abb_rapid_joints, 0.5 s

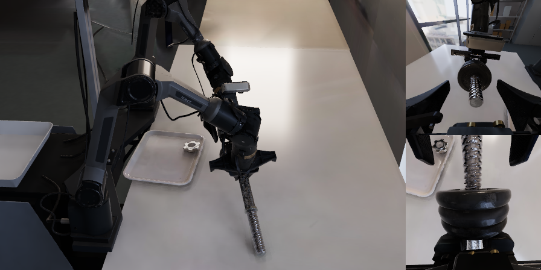R joints 10 109 -70 36 58 -115, 339 -137 85, -1 45 -89, 97 21 9, 22. L joints -30 108 -53 68 -48 -42, 319 -49 147, 23 -89 -40, -97 -26 2, 99. Camera 327 -1155 841, -7 84 -53, 100 8 0
T_ROB_R: MoveAbsJ [10.0,109.1,-69.8,35.7,57.6,-114.6], vmax, fine, tool0;
T_ROB_R: g_MoveTo 22.2;
T_ROB_L: MoveAbsJ [-29.8,107.5,-53.1,68.1,-47.8,-41.9], vmax, fine, tool0;
T_ROB_L: g_MoveTo 99.1;

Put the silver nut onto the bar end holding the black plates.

T_ROB_R: MoveAbsJ [9.7,108.7,-70.3,36.7,58.0,-114.7], vmax, fine, tool0;
T_ROB_R: g_MoveTo 0.0;
T_ROB_L: MoveAbsJ [-19.3,94.9,-42.0,77.0,-52.1,-46.5], vmax, fine, tool0;
T_ROB_L: g_MoveTo 99.8;
